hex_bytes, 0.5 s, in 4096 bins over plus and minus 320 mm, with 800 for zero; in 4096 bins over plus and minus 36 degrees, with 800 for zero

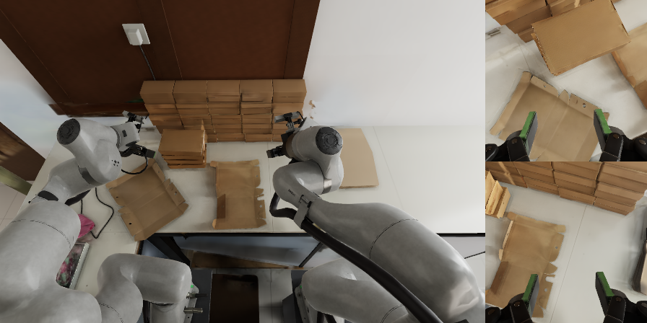R 128 760 544, -21 83 52, 94 2 34, 72. L -384 771 553, 15 88 45, 93 3 -37, 71. Camera 1099, -1 84 55, 100 2 0

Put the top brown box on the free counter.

97661FA33B9C8AB2E958486D6DA9435387DFE15572
